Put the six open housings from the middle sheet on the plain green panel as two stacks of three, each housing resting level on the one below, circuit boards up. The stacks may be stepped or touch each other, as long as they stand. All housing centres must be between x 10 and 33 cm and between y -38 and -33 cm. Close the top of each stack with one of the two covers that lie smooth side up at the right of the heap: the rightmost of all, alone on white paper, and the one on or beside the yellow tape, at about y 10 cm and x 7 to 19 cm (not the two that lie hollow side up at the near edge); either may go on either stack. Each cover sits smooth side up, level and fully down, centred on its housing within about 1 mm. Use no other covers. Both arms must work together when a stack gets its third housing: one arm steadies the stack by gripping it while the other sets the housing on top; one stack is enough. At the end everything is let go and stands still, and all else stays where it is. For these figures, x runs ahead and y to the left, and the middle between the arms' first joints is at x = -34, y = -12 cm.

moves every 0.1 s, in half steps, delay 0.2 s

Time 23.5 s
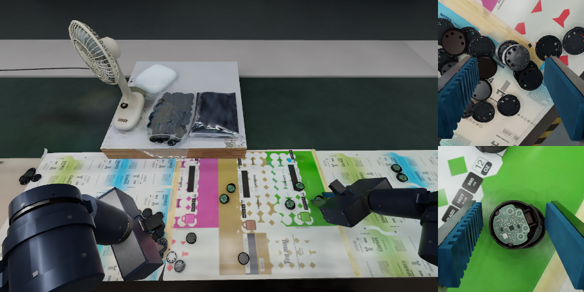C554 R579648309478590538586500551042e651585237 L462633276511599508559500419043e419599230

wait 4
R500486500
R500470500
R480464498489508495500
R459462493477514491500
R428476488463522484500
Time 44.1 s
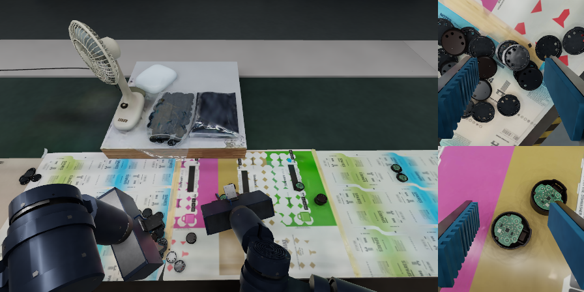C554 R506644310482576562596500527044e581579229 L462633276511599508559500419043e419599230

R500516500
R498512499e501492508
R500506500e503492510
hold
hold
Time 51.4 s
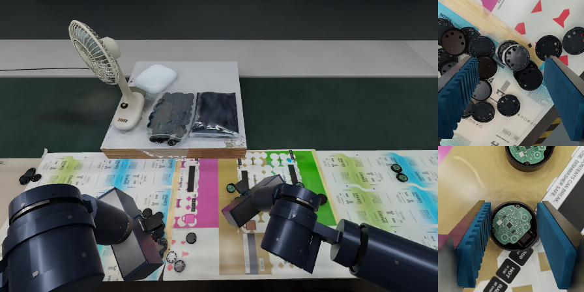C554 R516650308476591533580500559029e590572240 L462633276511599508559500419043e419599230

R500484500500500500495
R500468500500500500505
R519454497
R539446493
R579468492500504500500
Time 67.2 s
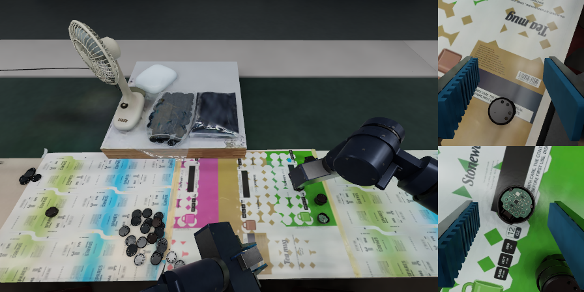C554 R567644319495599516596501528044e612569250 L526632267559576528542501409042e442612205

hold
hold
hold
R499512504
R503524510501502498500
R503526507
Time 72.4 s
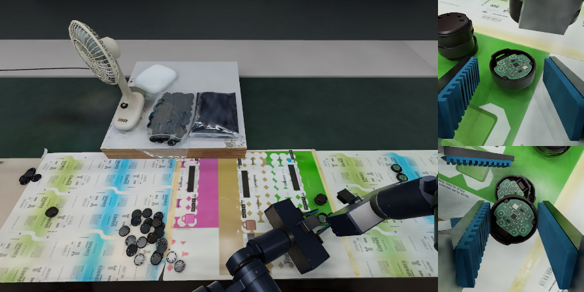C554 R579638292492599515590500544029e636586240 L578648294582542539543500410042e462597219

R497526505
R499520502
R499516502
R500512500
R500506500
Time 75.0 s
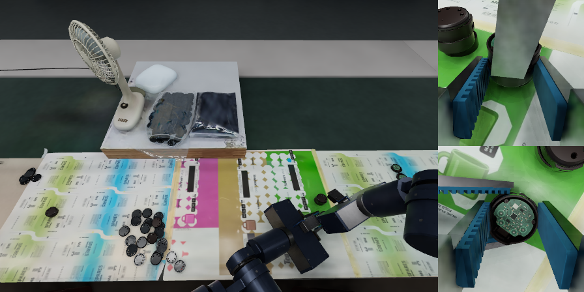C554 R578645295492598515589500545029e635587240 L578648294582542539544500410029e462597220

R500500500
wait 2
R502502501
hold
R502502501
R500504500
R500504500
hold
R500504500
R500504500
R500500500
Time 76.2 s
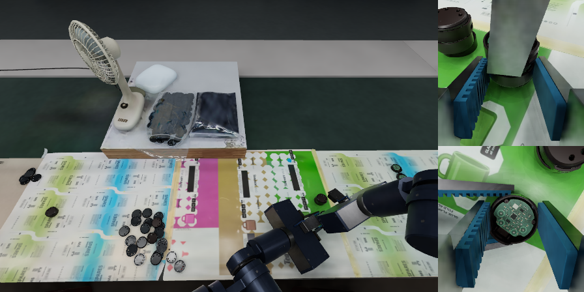C554 R578645295492598516589500545029e635587240 L578648294582542539544500410029e462597220

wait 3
R502498501 L500500500500500500508
R503496502
R508498503
R510500502
R508502503
hold
hold
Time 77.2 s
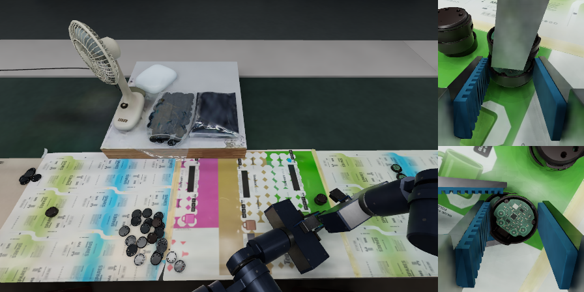C554 R579645295492598516589500545029e636587240 L578648294582542539543500410029e462597220

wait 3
R499502502
hold
R499502502
R499504502
hold
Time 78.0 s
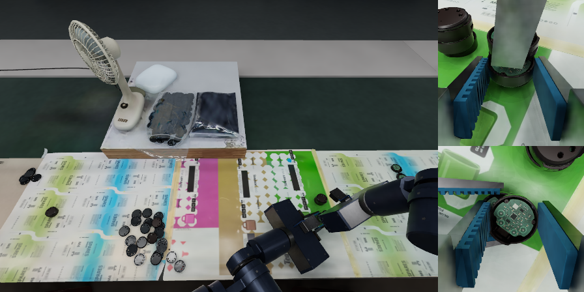C554 R580645296492598515589500545029e636587240 L578648294582542539543500410029e462597220

R500502500
R500504500
hold
R500502500e508492506
R500504500e508492506
R500500500
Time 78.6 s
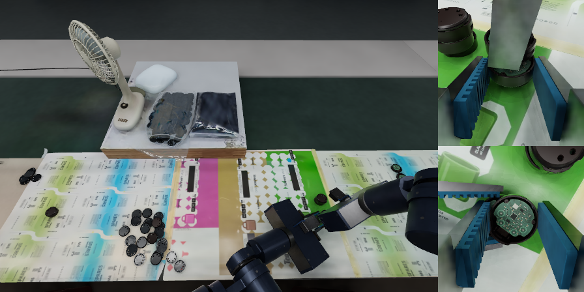C554 R580646296492598516589500545029e636587240 L578648294582542539544500410029e462597220

R500500500
hold
hold
R501502498
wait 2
R501504498
R501504498
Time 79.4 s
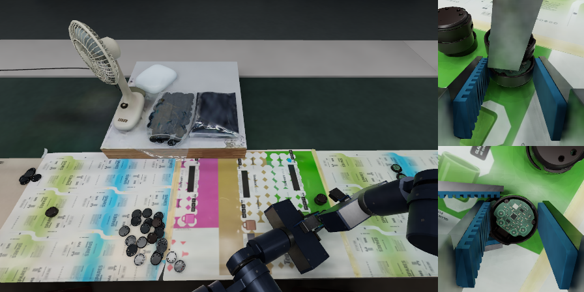C554 R580646296492598516589500545029e637586241 L578648294582542539544500410029e462597220

R500500500
hold
R501500498
R501498498
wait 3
R500496500 L500500500500500500514
R500494500 L500500500500500500506
R493498495 L500500500500500500495
R487500494
R492502497
hold
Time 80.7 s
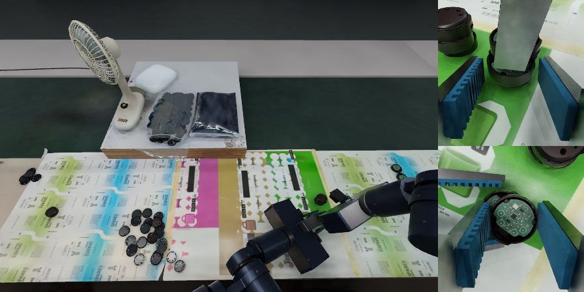C554 R579646295492598515589500545029e637586241 L578648294582542539544500410035e462597220

hold
hold
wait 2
R498502499 L500500500500500500488
R497502500 L500500500500500500488
L500500500500500500495
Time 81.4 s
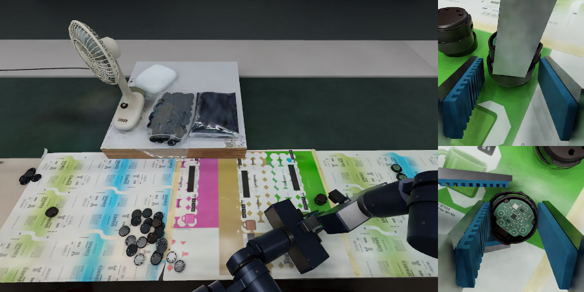C554 R579646295492598515589500545029e637586241 L578648294582542539543500410032e462597220

R500502500 L500500500500500500495
L500500500500500500495
L500500500500500500505
R500502500
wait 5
R500500500500500500514
R501500498500500500508
hold
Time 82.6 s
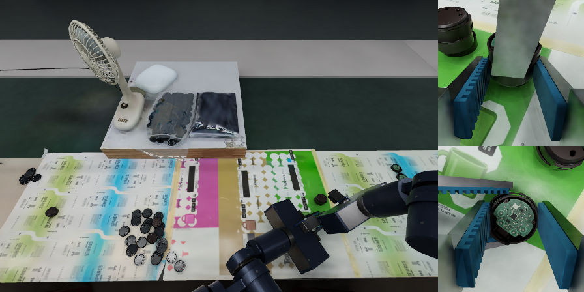C554 R579646295492598515589500545034e637586241 L578648294582542539544500410029e462597220

hold
R500480500
R500462500
R500456500
R500458500
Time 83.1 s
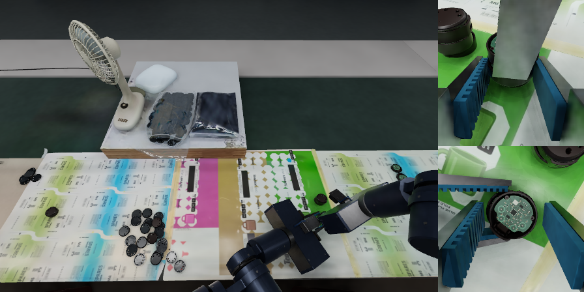C554 R579644294493599515589500545037e637585241 L578648294582542539543500410029e462597220

R500476500
R500494500
hold
hold
R500500500500500500504 L500498500500500500514
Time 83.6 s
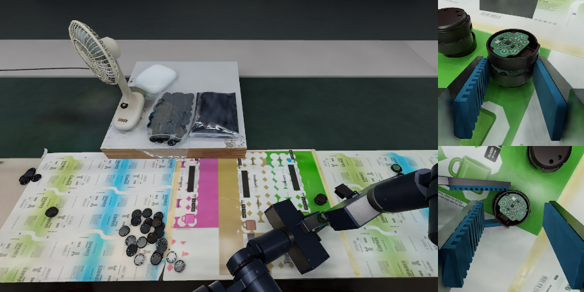C554 R579637295493599516589500545037e637583243 L578648294582542539543500410029e462597220

L500496500500500500513
hold
hold
L486494492
L471490485
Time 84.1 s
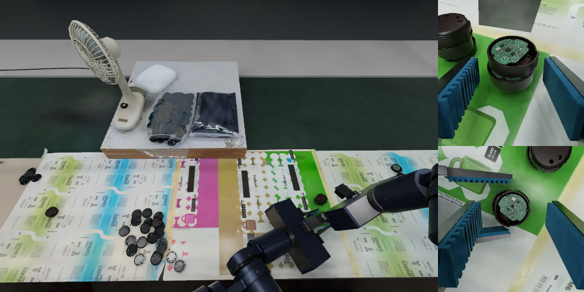C554 R579637295493598516589500545041e637583243 L578647294582542539543500410042e461598219

L442486471497500505500
L418480460495500511500
L402480451492500519500
L395476448488500524500
Re493508495 L395474448489500526500
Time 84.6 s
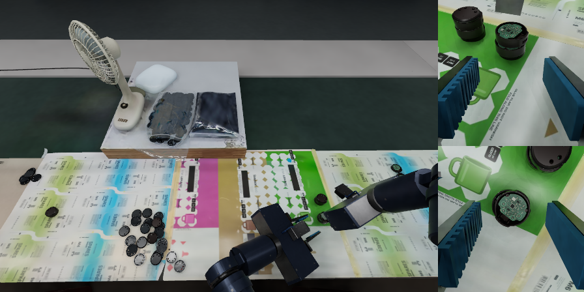C554 R579637295493598516589500545041e636583243 L564642287580547538543500410042e450607211

Re493510495 L395474448489500526500
R484502491500502500500 L394474450487500525500e482512480
R469502485498504499500 L395472451487500525500e495508482
R436504472494508498500 L392480466487496522500
R408504460492512497500 L387486487490494522500
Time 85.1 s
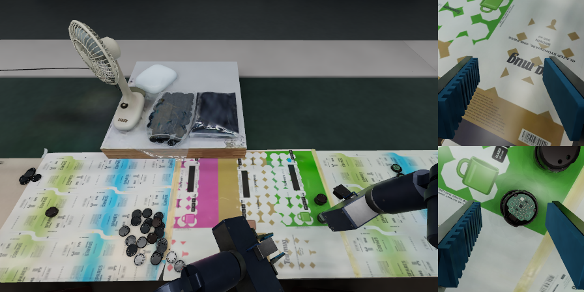C554 R576637293492599515590500544041e633583243 L535634272566569531543500410042e438612207

R391504453492512497500 L383494503490494522500
R385506451491512499500 L382500512488492521500e476492520
R383506447491512499500e383492479 L380500514488490521500e475492522
R383504447492514497500e380484472 L380500514489490519500
R381506446492514497500 L379500516488490521500
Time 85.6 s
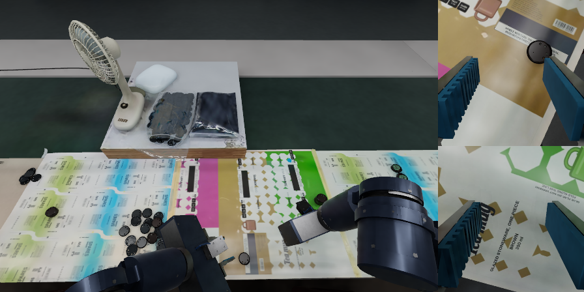C554 R551639282496600508595501532041e611581243 L504632271548584526549499413042e432611211

R383506447491512499500 L380500514488490521500
R404508455491510499500 L388500514489492519500
R428512464494508498500 L396500513490492518500
R461520480 L427498510494494513500
R487524491 L454500507495496507500
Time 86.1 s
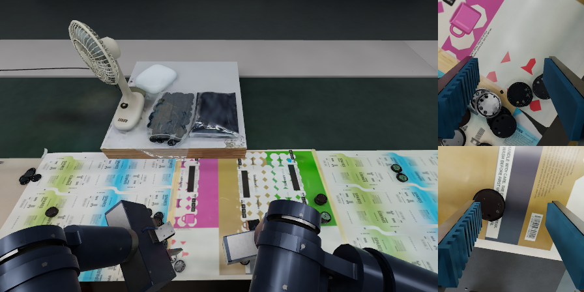C554 R523642270500600501598500519041e583573235 L472633275529594519556499417042e422607218

R499516494 L478500504e477492508
R498504496 L494500501e484494506
hold
R501500496
R501500496
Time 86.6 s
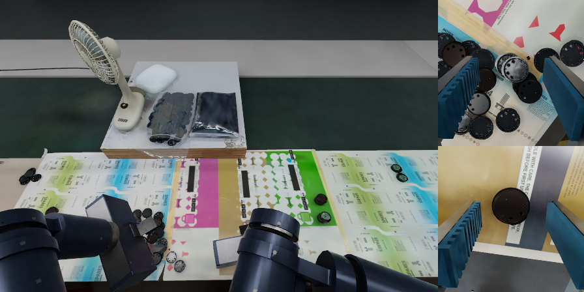C554 R519646268500600501598500518041e579570234 L463633276524596517558500419042e416605221

R498500496
hold
hold
hold
hold
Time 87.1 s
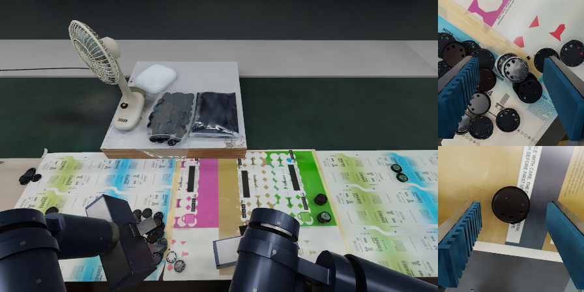C554 R519646268500600500598500518041e579570233 L463633276524596517558500419042e416605221

R500510497
R498522496
R498524499
R500520500
R500516500
R498512499
R498506499
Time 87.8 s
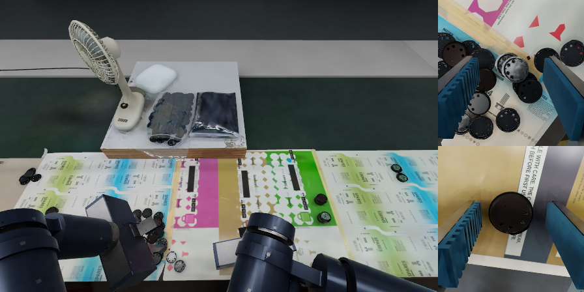C554 R519650268500600501598500519041e579571233 L463633276524596517558500419042e416605221

hold
hold
hold
R500500500500498500483
R500500500500498500483
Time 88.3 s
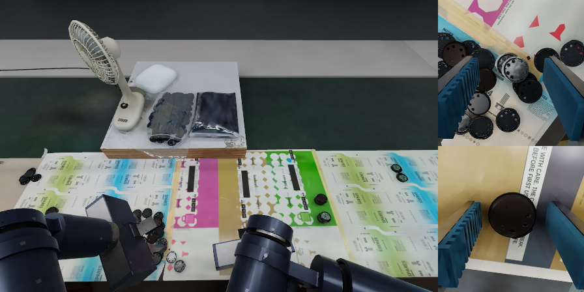C554 R519652268500600500598500519041e578571232 L463633276524596517558500419042e416605221

R500500500500500500495
hold
hold
R500500500500500500506
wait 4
R500482500
R500462500
R521448508
R544438514
